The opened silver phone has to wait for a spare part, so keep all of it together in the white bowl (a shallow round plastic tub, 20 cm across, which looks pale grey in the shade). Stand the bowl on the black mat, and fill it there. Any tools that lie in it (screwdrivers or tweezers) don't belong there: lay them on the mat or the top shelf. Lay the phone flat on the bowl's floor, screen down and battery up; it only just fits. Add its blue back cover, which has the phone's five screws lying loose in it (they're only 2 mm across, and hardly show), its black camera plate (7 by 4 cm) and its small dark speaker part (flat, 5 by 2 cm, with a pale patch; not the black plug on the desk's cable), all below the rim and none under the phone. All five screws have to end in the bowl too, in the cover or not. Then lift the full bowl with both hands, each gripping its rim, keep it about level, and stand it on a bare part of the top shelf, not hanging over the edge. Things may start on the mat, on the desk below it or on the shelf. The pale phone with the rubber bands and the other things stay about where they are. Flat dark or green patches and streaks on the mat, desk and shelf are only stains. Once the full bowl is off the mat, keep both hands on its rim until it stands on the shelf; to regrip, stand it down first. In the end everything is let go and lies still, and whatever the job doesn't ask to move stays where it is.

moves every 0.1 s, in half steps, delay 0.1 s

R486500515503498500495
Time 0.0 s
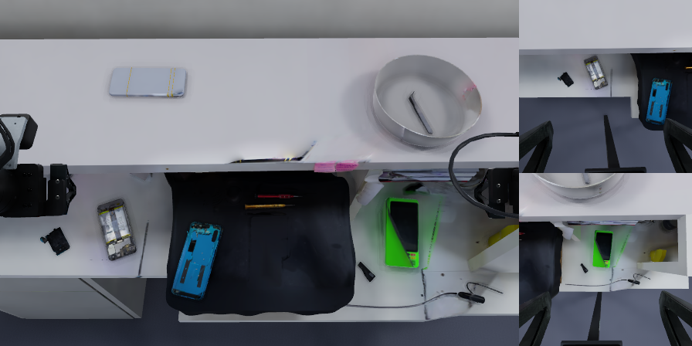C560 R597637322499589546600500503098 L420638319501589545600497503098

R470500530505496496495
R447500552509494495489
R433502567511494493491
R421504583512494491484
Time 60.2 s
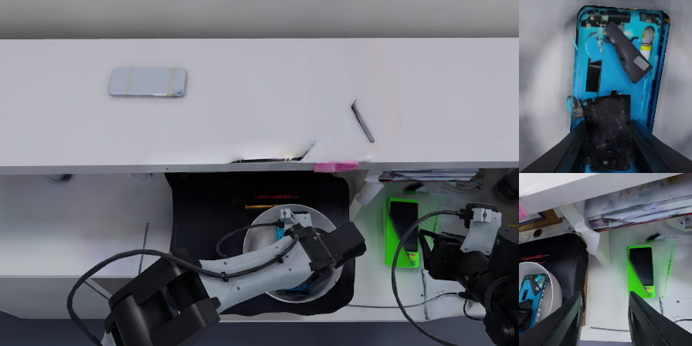C560 R581674319483563576597525501042 L521710316495595532599502511039

L500494503507500501514
L500494503507500501514
L500494503506500499508
L502490504
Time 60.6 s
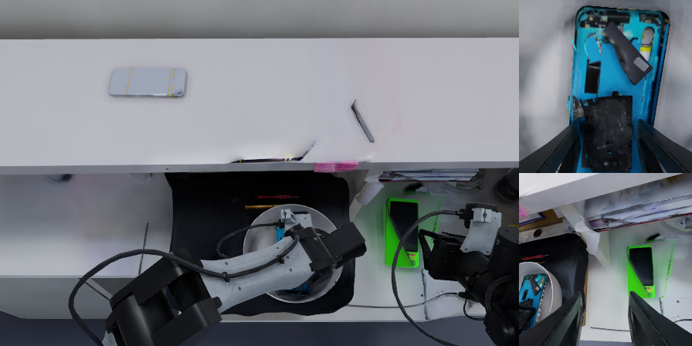C560 R581674319483563576597525501042 L521711316495594533599502511051

L502490501
L502492501
L500492500
L500492500
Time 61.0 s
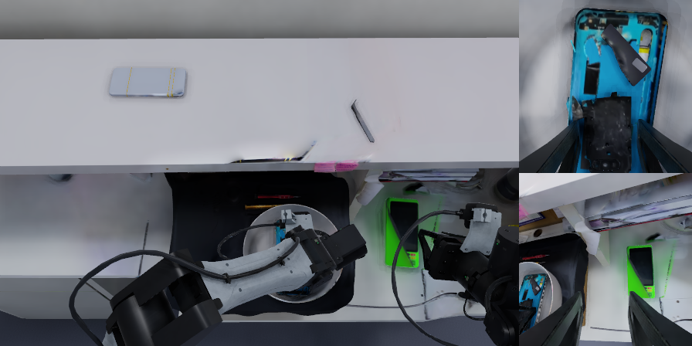C560 R581674319483563576597525501042 L521711317495594534599502511051

L500492500
L500492500
L500492500
L500492500
L502492501
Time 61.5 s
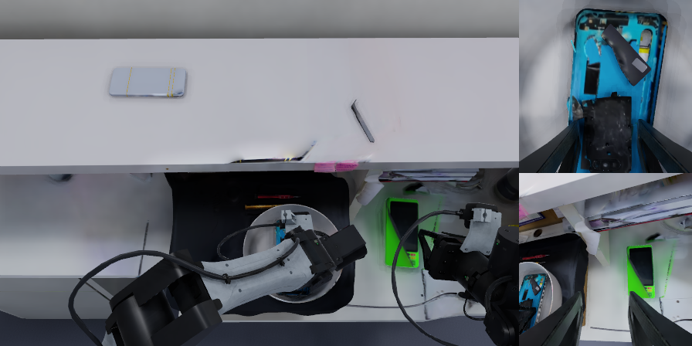C560 R581674319483563576597525501042 L521711316495594535599502511051

L502492501
L502492501
L502494501
L502494501
L503494500
L503494500
L503496500
hold
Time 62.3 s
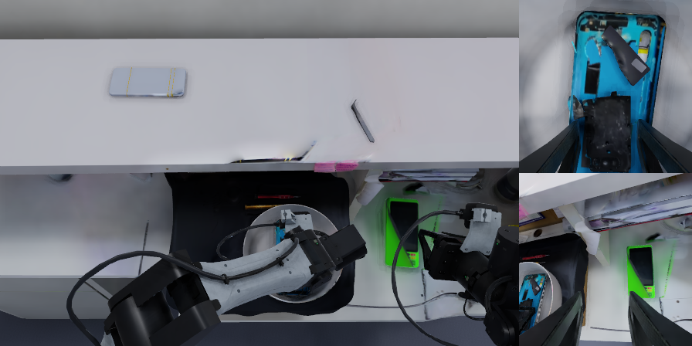C560 R581674319483563576597525501042 L521710316495594535599501511051

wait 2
R480508502 L503470502
R462516503 L505440504502500497500
R434532500 L507414511506500492500
R422554490496506499500 L512400520511500486500
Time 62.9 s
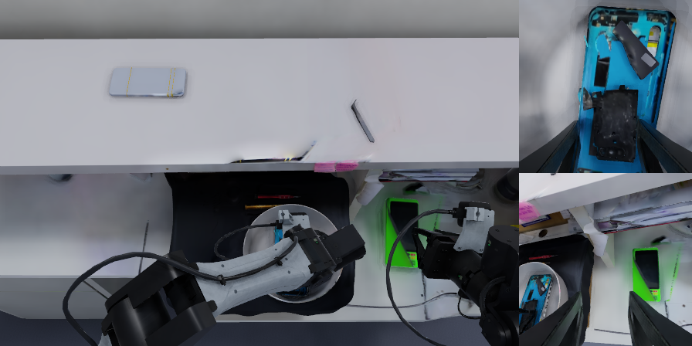C560 R576672320480561577597525505042 L518707315492594533599505510051

R416578475491510498500 L471424534525502484500
R419582467491516498500 L427456545538502484500
R436580468492522497500 L372480538553500490495
R453570476495524496500 L345490529562498495495
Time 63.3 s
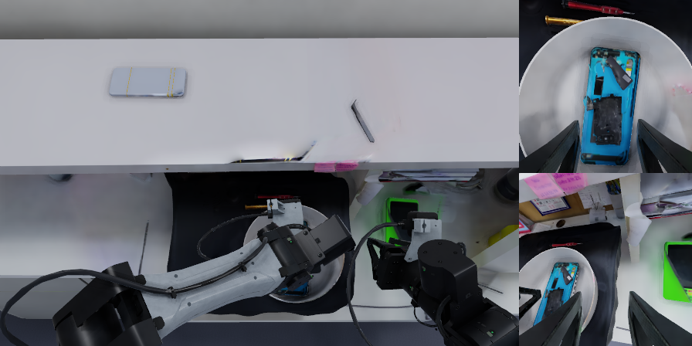C560 R557679316474561575596526512042 L515695318507588546599487510051

R476562492498524496500 L371486493563500501495
R489554501499520494500 L400478466559498505500
R502550504498516493500 L439486468548496507500
R506544505498510493500 L466496476539496508500
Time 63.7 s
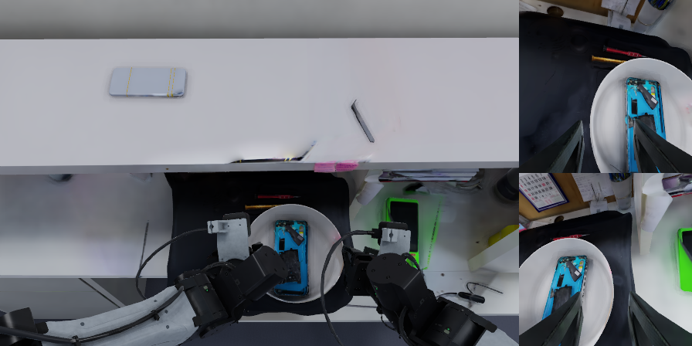C560 R549686316479562576596527505042 L497691317516568572596473504045

R510536500498506493500 L480506500527494511500
R512532494498504493500 L487514510516496512500
R513528493498504493500 L490512513509496512500
R513528493498504493500 L489518507505498514500
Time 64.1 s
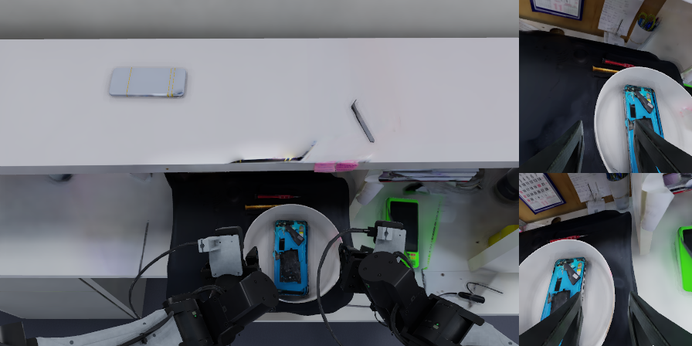C560 R548688317480562576596527503042 L496689315516557581596471501045

R513528493498502493500 L489522504502498514500
R513528490498502493500 L489522504502498514500
R509522492498502493500 L490522503502498514500
R505510496 L492522504502498514500
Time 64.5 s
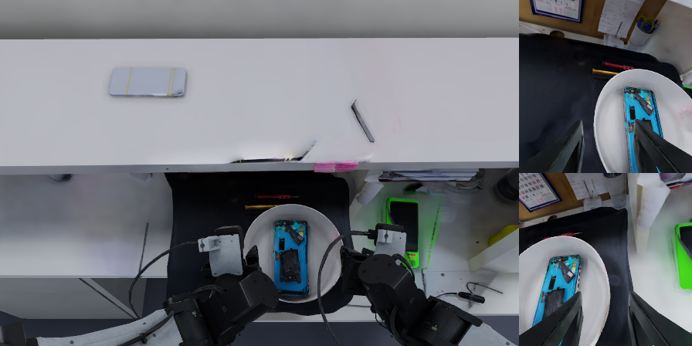C560 R549690316482563576597526501042 L496689316516556581596472501045

R501504498 L492518504500498510500
L496508502
L497504500
hold
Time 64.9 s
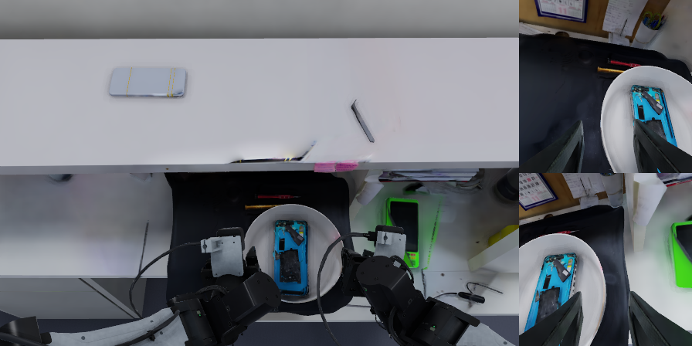C560 R550691316484563576597524501042 L495691316512557581597476502045

hold
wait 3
R493516509 L502516514
R487532520 L503534525
R488550529 L509542537500502500500
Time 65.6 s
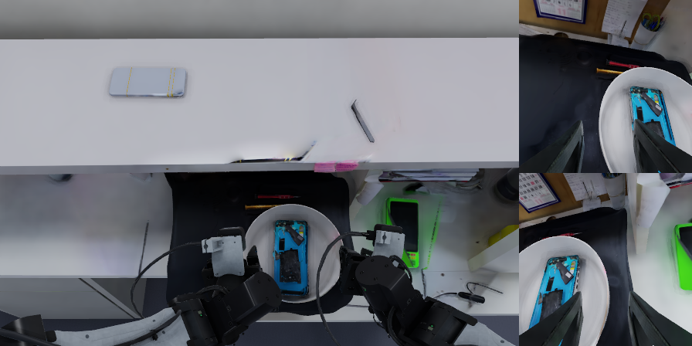C560 R548692317483561577597526501042 L495692317513555582597475502045

R493556532495498496500 L516540545500502500500
R495552532495498496500 L517538543
R496550528495496494500 L518538539
R497542520495496494500 L520526533498506499500
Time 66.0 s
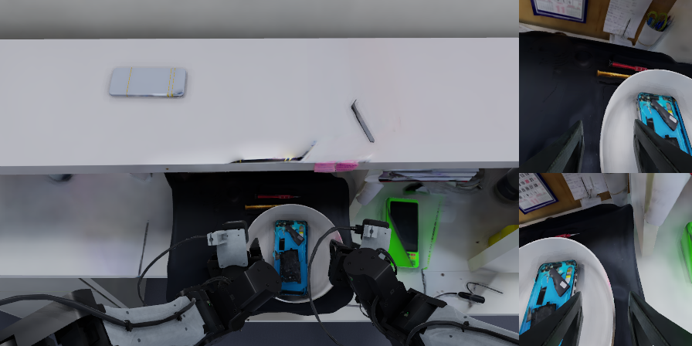C560 R546699323483561578596527500042 L496700324511554583597476503045

R498534519494496495500 L521516529497506498500
R499518512497496498500 L515508517497504498500
R498506509 L509506507497504498500
R497498508 L512498507498504496500
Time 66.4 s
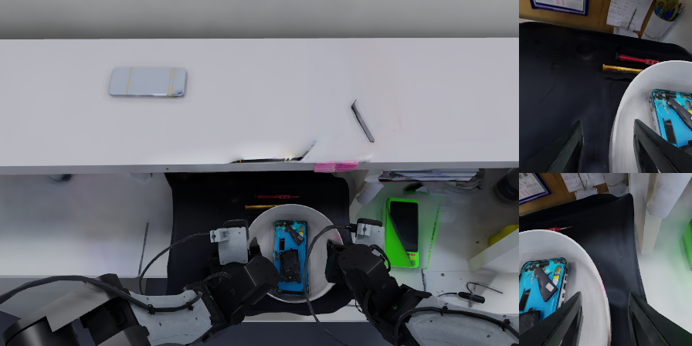C560 R545704325484563576597525500042 L496705326510556582598479503045

R498500506 L511496506
R498500506 L511496506
R498500506 L511496506
R498498506498496499460 L509496507498502496460
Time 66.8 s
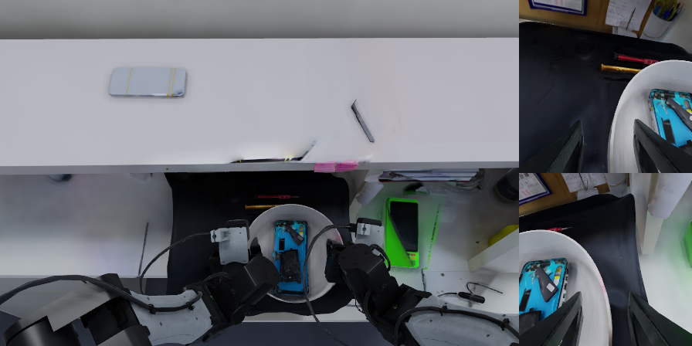C560 R545705325484563576597525500042 L496705326511556582598478502045

R498496506500498500460 L509496507498502496460
R496496505500498500481 L506498505497502498479
R499498502498500499493 L500506497496502502491
R500498503500500500493 L498506499499502502491
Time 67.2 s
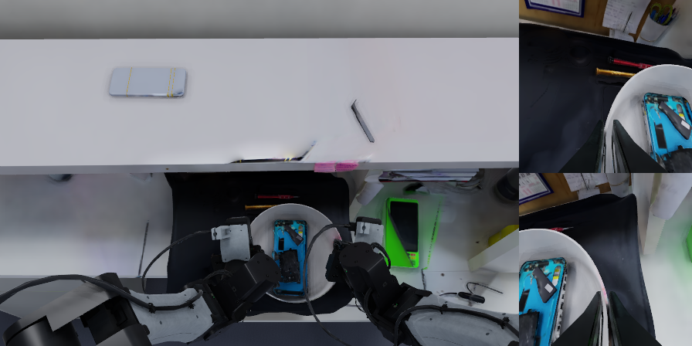C560 R545705325483563576597525501008 L497704327512555582597475502009

R500496503501500498493 L500504500499502502491
hold
R500496503
R500496503
R500498503
R500496503
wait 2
R500496503
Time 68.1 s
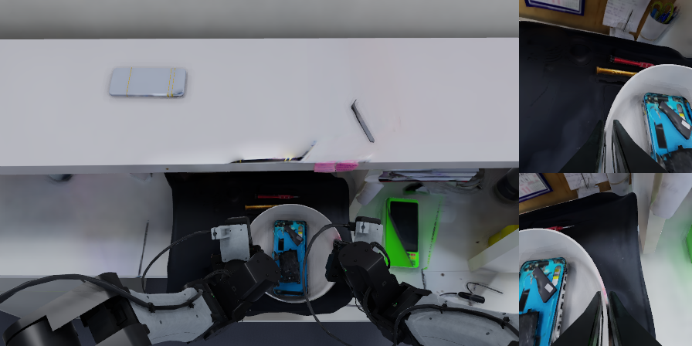C560 R545705325483564575597524501008 L497705327512556582597475502009

R500474503503500502493 L500478500
R499452504 L500452500503502500492
R498418503505500504493 L499418502
R495390509511502506493 L494390505506498495492
R493364515515506507493 L493362509509496492492
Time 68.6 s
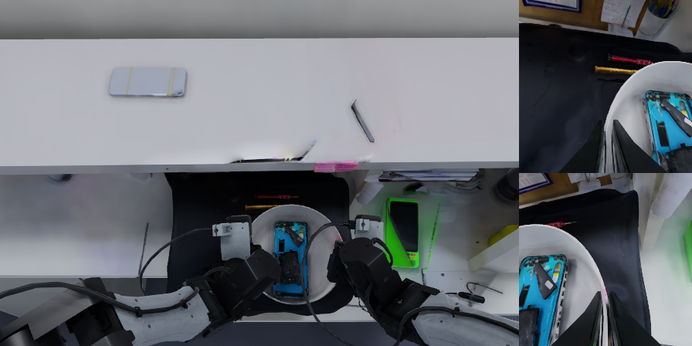C560 R545700324482568571597522503008 L497701326513559579598478500009

R493352515515508507493 L493350509509494492492
R492342517515508507493 L491340511512494491492
R492336517517510508493 L491336511512494491492
R492334517517510508493 L491334511513494490492
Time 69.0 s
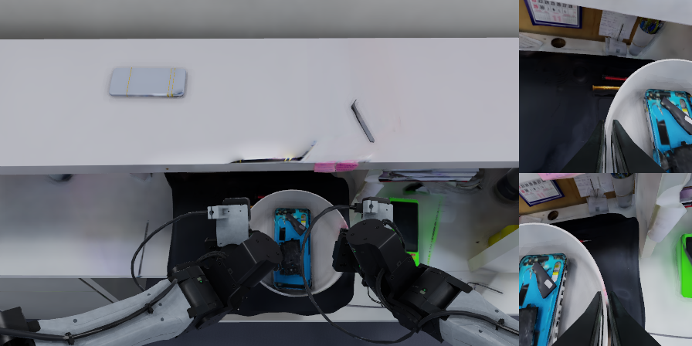C560 R544682324482569570598521504008 L496682326513561578598479500009

R492332517517510508493 L491332511513494490492
R490338535517510511493 L490340530513494490492
R488344554517510511493 L486346547513494493492
R479384590515508509493 L482384582512492491492
